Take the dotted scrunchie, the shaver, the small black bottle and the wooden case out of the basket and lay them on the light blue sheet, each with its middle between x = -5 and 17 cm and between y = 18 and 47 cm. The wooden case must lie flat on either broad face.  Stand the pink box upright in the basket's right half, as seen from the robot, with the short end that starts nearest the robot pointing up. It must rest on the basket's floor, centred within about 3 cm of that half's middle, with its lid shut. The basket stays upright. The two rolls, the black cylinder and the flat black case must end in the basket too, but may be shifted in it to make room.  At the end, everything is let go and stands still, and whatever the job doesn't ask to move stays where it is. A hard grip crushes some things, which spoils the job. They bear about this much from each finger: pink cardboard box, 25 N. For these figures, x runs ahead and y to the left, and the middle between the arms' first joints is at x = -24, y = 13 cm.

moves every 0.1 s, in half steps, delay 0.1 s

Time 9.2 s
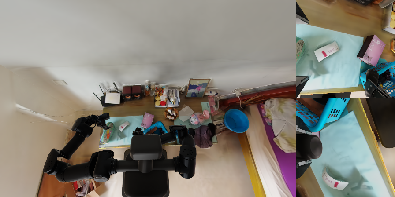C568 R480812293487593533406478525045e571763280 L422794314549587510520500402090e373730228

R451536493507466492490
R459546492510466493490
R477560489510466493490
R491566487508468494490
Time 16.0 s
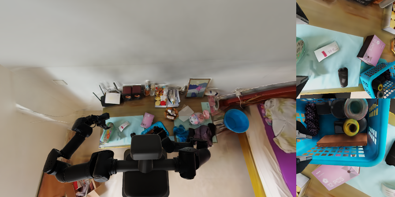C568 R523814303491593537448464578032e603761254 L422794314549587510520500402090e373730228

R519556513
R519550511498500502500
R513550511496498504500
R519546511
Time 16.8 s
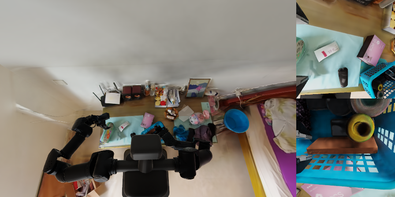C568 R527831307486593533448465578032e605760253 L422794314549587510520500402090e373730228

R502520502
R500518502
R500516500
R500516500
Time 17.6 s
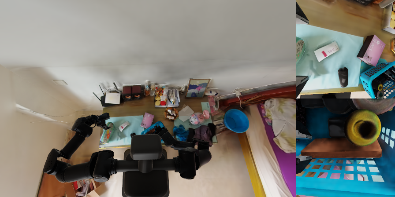C568 R527836308486593534448464578032e604761252 L422794314549587510520500402090e373730228

R502506496
R502504496
R502504496
R502506496
R502504498
R502504498
R502504496
R502504496
R502504496
R502504496
R502504496
R505504492
R507506488
R513506481
R516506475
R518506471
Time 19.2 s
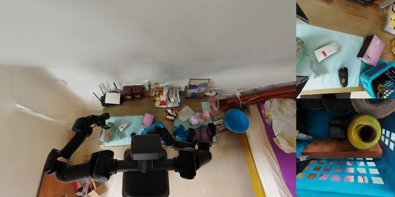C568 R528836307486593535448463577032e605760251 L422794314549587510520500402090e373730228

R518506469
R518506467
R516506469
R511504479
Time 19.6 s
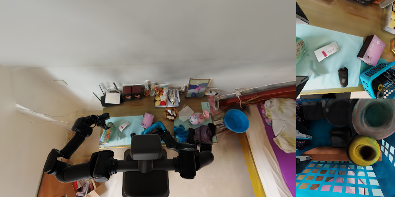C568 R531836302486593534448464578032e608759249 L422794314549587510520500402090e373730228

R503502490
R502486496
R502472496
R482474501496498498500
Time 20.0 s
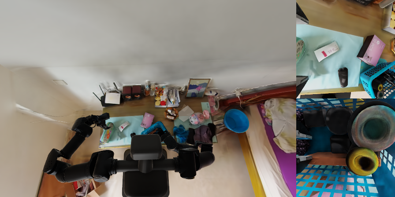C568 R532836300487594532448466578032e608758248 L422794314549587510520500402090e373730228

R466486504492498495500
R459488513494498496500
R475490512
R481490511498500498500
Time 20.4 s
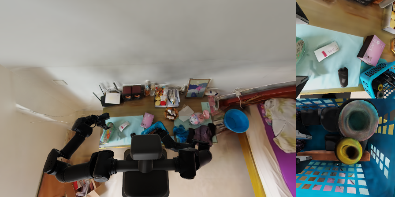C568 R527834299490596527446472580032e605761251 L422794314549587510520500402090e373730228

R482494507496500496500
R477492511498500498500
R483492509498500496500
R483492509498500498500
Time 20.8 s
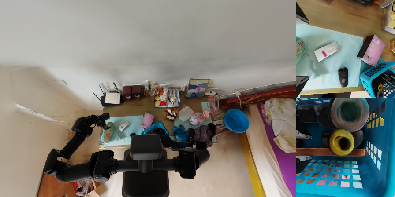C568 R524833299493597523446477581032e601763254 L422794314549587510520500402090e373730228

R481494509498498498500
R484494507498498498500
R489492509
R495494508
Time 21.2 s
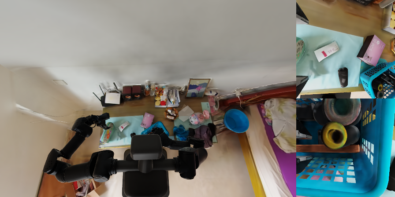C568 R522833300494598520445480581032e598764256 L422794314549587510520500402090e373730228

R498496506
R498496504
R498496504
R498496504
R498496504
R498496502
hold
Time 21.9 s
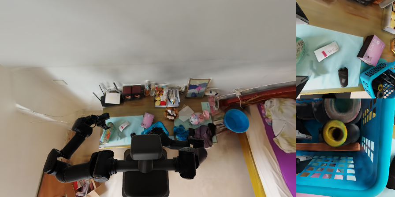C568 R521833300494598521445480581032e598764256 L422794314549587510520500402090e373730228

hold
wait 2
R500512502
R500522502
R500524500
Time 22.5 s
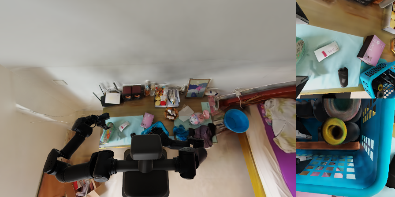C568 R521833301494597521445479580032e597764256 L422794314549587510520500402090e373730228

R500516498
R500514498
R500516498
R500518498
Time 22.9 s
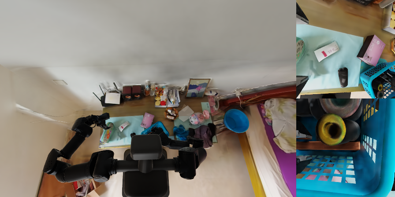C568 R521836301494597521444479580032e597765256 L422794314549587510520500402090e373730228

R500518498
R500518498
R500512498
R500506498
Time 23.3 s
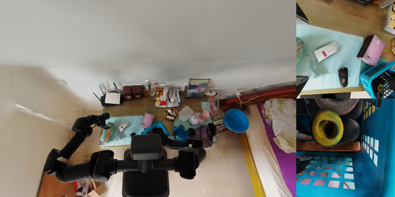C568 R521839302494598521444479580032e596766256 L422794314549587510520500402090e373730228

R500502498498500500492
R502502498498500500492
R502502500500502500484
R502502498500502498484
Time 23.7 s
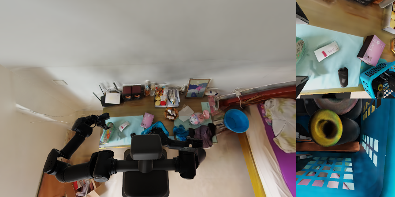C568 R520839301494598521445479581024e596766256 L422794314549587510520500402090e373730228

R500502500500500500486
R498500498500500500489
R502500498500500500491
R502500498500500500495
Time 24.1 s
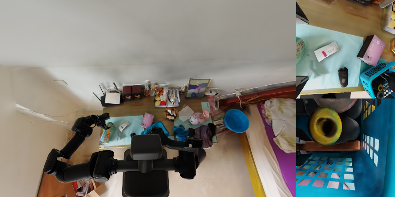C568 R521839302494598521445479581012e595766256 L422794314549587510520500402090e373730228

R500500498500500500495
R500500498500500500495
hold
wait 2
R498476502
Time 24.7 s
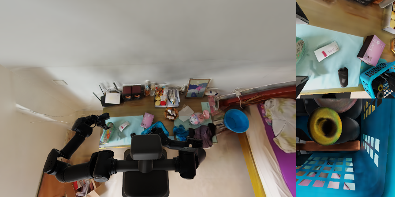C568 R521839301494598521445479581012e596766256 L422794314549587510520500402090e373730228

R498450504
R495420512
R495402514500500500490
R495388514498502498490
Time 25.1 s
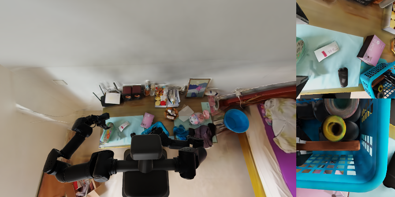C568 R521829300495598519445482581012e597764258 L422794314549587510520500402090e373730228

R495380516500504498490
R478388525502492502490
R462396534504482506490
R453430543511474509490
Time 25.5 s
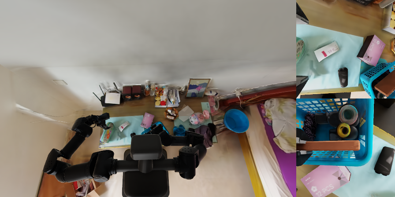C568 R519808301497599515442486580012e597761265 L422794314549587510520500402090e373730228

R443462546515466513490
R447490543513466513490e500474538
R449500545513468511490e500474538
R451514545513468509490
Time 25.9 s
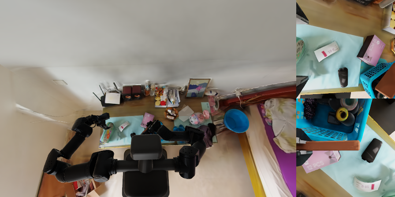C568 R507802308483597519426475562012e596758272 L422794314549587510520500402090e373730228

R447522545511466511490
R470514530506482506490
R472518530506484506490
R454532531507474512490
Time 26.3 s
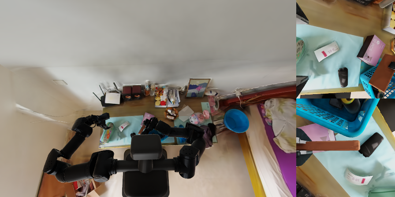C568 R498806314473594520417467545012e594755277 L422794314549587510520500402090e373730228

R468528532504480508490
R468530532504482508490
R456538533505478510490
R464538530504480508490
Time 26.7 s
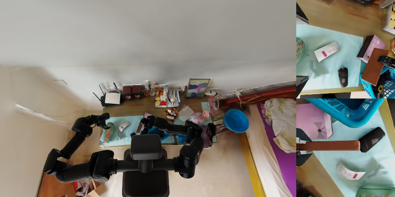C568 R490814318463591517414459530012e591755280 L422794314549587510520500402090e373730228

R462538534505480510490
R458542535505476510490
R460540535504478508490
R460540535504480508490
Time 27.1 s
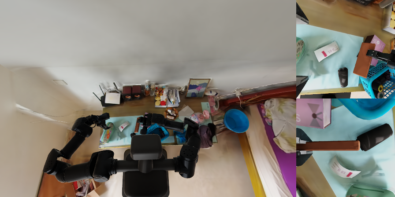C568 R482823323454588512413452514012e584754285 L422794314549587510520500402090e373730228

R460542535504480508490
R464538530502482508490
R475522524502488504490
R487522517502494502490
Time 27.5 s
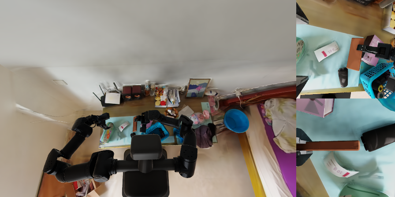C568 R474832327447585506415447502012e574754290 L422794314549587510520500402090e373730228

R491524513
R496526508
R494518506502498500490
R494516504
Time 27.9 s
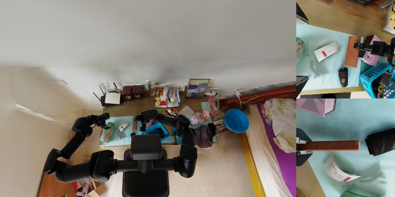C568 R473837329447584506415447499012e570754291 L422794314549587510520500402090e373730228

R494514504
R496512504
R496512502500498502490
R496512502
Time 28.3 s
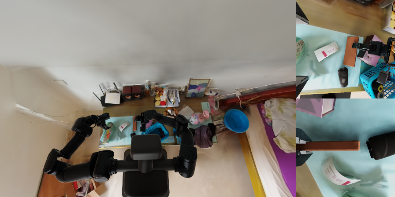C568 R473840329447584506415447498012e567754291 L422794314549587510520500402090e373730228

R496508504
R496502504
hold
hold
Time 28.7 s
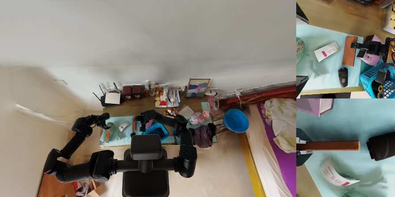C568 R472841329446584505416446498012e566754291 L422794314549587510520500402090e373730228

hold
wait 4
R502500502500500500514
R502500502500500500511
R500498502500500500508
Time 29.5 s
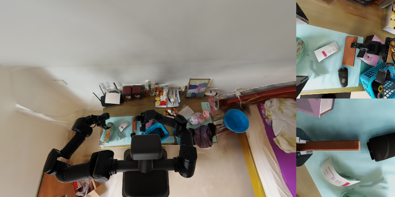C568 R472842329446584505416446498016e566754291 L422794314549587510520500402090e373730228

R496496500
R496496500
R496496500
R496496500
R496496500
R498498500
R510478497
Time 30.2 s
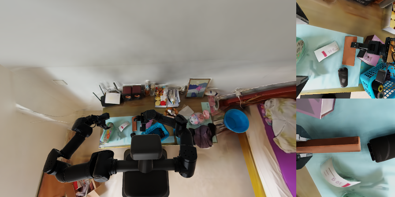C568 R472842330446584505416446498021e567754292 L422794314549587510520500402090e373730228

R524460497
R528432502
R524414505
R526408496500510494500
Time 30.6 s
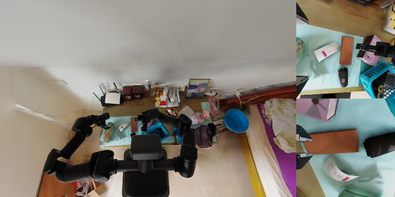C568 R476832328446584504416446498021e574752291 L422794314549587510520500402090e373730228

R537414486499518484500
R544442469497522480500
R548468461495526478500
R551482457491526477500
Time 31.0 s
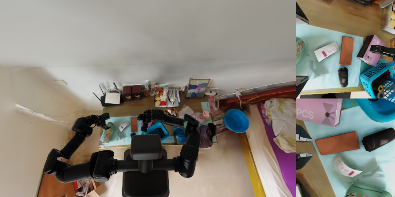C568 R484817326459591511410458511021e584750289 L422794314549587510520500402090e373730228

R549484457491526479500
R550486461493526476500
R551488457493526476500
R549488457491526477500e507520476
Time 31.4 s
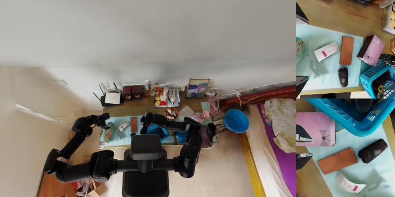C568 R495813319478597512408476531021e588752285 L422794314549587510520500402090e373730228

R551494455489526477500
R549496457489528479505
R551496455487528479505
R553500455485526479505
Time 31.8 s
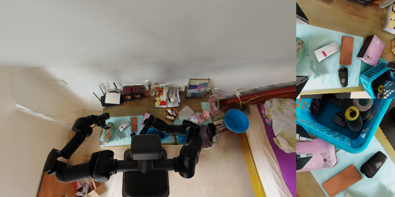C568 R506811311498600507414495551023e589755282 L422794314549587510520500402090e373730228

R553504457485526479500e507488510
R555508457485528479500e509480515
R558504462485526479500
R554504465485524481500
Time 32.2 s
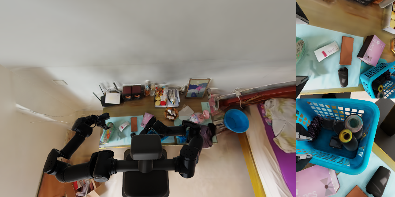C568 R517811302513599494427514567026e590753283 L422794314549587510520500402090e373730228

R544504469487520485500e506458536
R539502482491514487500
R524500495497506490500
R519502491496508492500e499476520
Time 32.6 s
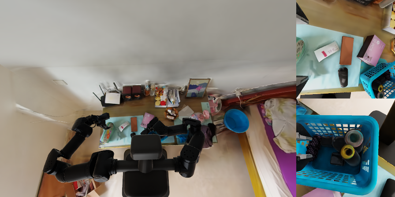C568 R525812297521596483439527574026e591748287 L422794314549587510520500402090e373730228

R519502487494508492500e499474520
R518500493498506494500
R516500493498506494500
R515502491496506494500e499480514
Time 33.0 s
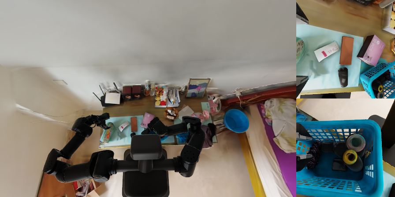C568 R529812294524595479444532576026e591744290 L422794314549587510520500402090e373730228

R515502491496506496500e499474520
R514498495498506494500
R514500495498506494500
R508502496
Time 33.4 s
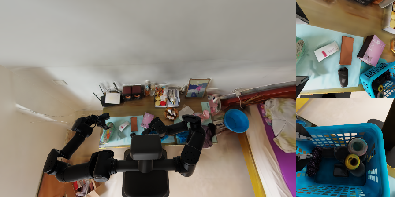C568 R531812293526593475449536578026e591741292 L422794314549587510520500402090e373730228

R504502500e498490508
R504502500e498490508
hold
hold
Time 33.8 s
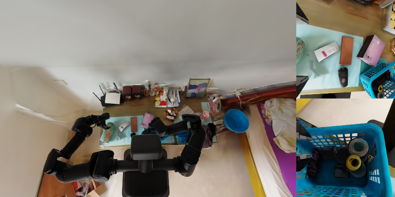C568 R532813292527593474450537578026e591741293 L422794314549587510520500402090e373730228

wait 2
R504530494500500504500
R507560492503500510500
R515566485498502508500
R515566485498502508500e517514477
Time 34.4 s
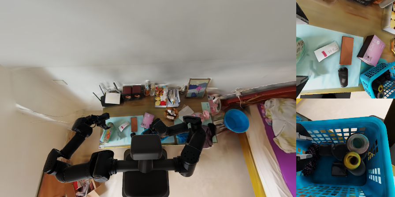C568 R532820292523594476447533578026e593743290 L422794314549587510520500402090e373730228

R511568489498502508500e513514479
R513560489498502506500
R511552489
R509544489
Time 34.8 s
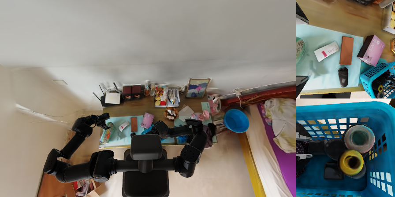C568 R534832290517596476446529579026e595746285 L422794314549587510520500402090e373730228

R507536492
R504530492
R504520496
R504516496
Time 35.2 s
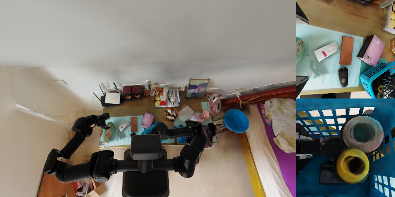C568 R535839289517596475446530579026e595749283 L422794314549587510520500402090e373730228

R502516496
R502518496
R502516496
R502516498
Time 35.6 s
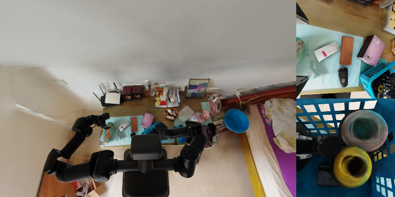C568 R535841289517596475446530579026e595750283 L422794314549587510520500402090e373730228

R502516498
R502510498
R500504498
R500504498
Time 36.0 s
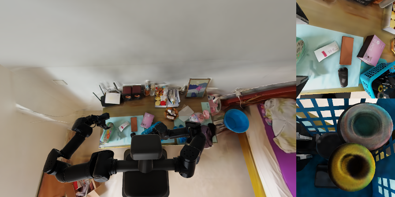C568 R535843289517595475446530579027e594751282 L422794314549587510520500402090e373730228

R500504498
R502504498
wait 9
R498504502
R496504504502500502500
R489504515506500504500
R484502525510500505500
R480502531510500507500
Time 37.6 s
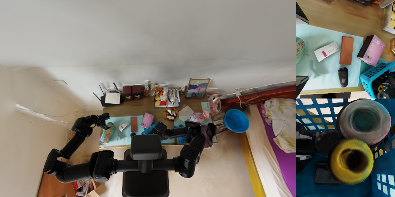C568 R535843289516596476446529579029e594751282 L422794314549587510520500402090e373730228

R500500500500500500500
R500500500500500500500
hold
R496500508
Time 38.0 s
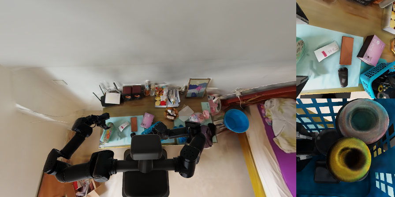C568 R534843290515596477446527579028e594751282 L422794314549587510520500402090e373730228

hold
hold
R500502506502500500522
R500504508502500500522
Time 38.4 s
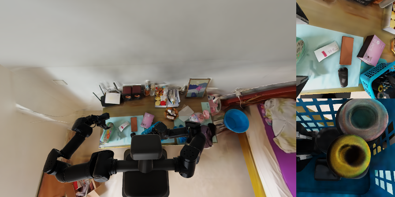C568 R533843291514596478446526580031e594751283 L422794314549587510520500402090e373730228

R496502508502500500515
R493500510502500502500
R491498513504500502500
R491498515
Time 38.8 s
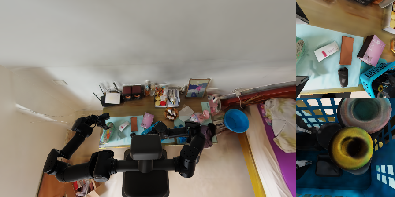C568 R533844293514597480445525580049e593751283 L422794314549587510520500402090e373730228

R495498508
R498498504
R500486500502500502500
R500474500
